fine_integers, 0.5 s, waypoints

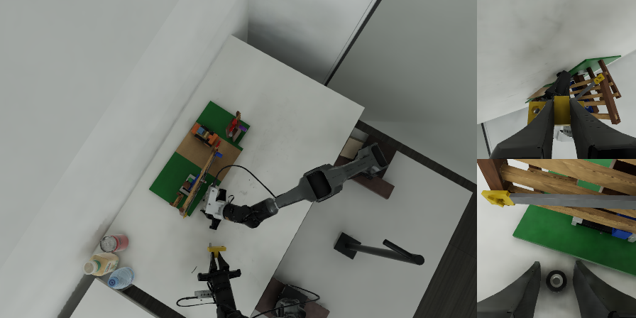R 424 136 18, 69 18 -70, 26 -97 0, 30. L 304 263 80, 61 -59 -52, 79 50 36, 14. Camera 291 131 1440, 8 -14 -99, -86 -50 0
42379,13554,1826,-27876,-3668,-11703,3035,30350,26296,8026,12053,17540,-1982,1383

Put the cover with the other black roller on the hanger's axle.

42414,13488,1472,-27928,-3682,-11560,2930,30322,26294,8008,12083,17514,-1947,0
